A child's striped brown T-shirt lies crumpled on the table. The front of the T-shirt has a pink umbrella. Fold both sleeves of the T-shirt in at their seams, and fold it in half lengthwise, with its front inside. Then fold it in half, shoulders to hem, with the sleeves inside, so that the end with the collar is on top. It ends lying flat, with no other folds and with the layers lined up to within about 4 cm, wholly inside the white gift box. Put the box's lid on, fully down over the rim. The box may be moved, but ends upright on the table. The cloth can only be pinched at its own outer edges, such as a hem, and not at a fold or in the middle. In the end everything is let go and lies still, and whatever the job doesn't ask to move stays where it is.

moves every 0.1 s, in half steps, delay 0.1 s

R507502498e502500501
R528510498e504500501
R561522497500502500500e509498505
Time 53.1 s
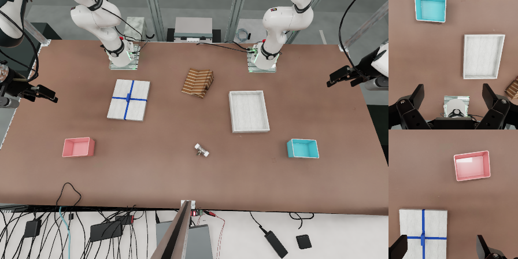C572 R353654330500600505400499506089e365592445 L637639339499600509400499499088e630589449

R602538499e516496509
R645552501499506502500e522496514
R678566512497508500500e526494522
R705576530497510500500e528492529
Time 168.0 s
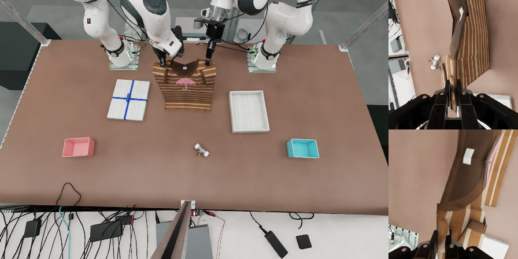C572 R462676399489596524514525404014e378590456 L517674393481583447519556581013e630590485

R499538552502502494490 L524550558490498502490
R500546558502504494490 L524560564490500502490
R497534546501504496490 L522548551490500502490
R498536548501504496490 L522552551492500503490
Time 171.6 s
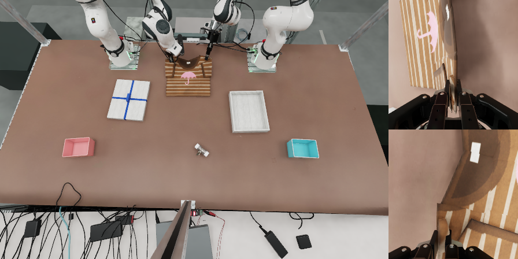C572 R461743464500595531516530406014e388591466 L522744462471575440513565575013e615609518

R519520506 L504518490495498506490
R520518504501504496490 L504516490495498506490
R519518506502504494490 L504520493495498506490
R520520507502504494490 L502522494495498506490
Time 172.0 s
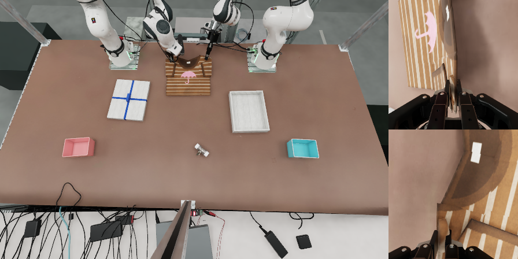C572 R462746466500595530517530406014e390591467 L523746464471575440512565575013e615611519

R518522507502502494490 L502522494495498506490
R519518503 L502518491495498506490
R517514499 L502514486495498506490
R518510497 L502512483496496505490
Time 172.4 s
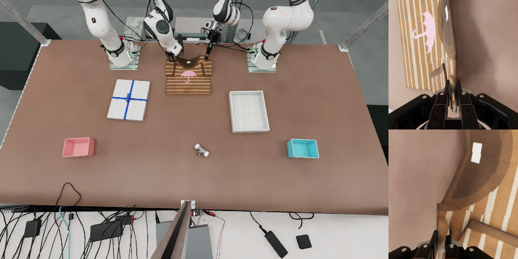C572 R462747468501595531517530406014e391592468 L523748466470574440512565575013e615612521

R520508496 L503510481496496505490
R520508496 L503510481496496505490
R519508493 L503510481496496505490
R517506493 L504508483496498505490
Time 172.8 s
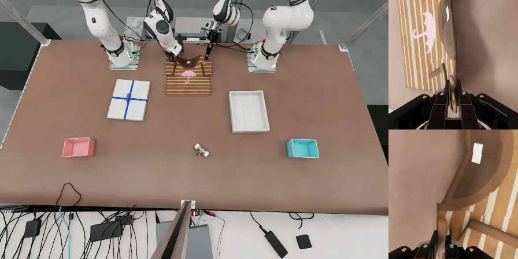C572 R462748469502595531517530406014e392592468 L522748466470574440511565575013e615613522

R517506493 L505506486
R514502493 L504504490
R510500495 L507502495
R503500497 L506500500
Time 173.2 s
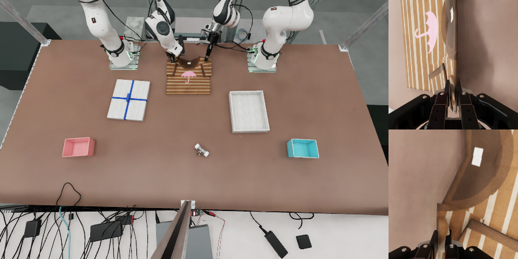C572 R464749468503595531517530406014e394593469 L522749464469572438509567573013e615616525

L506498502
R497496500 L506498505
R497496503 L506498505
R497496503 L503498505
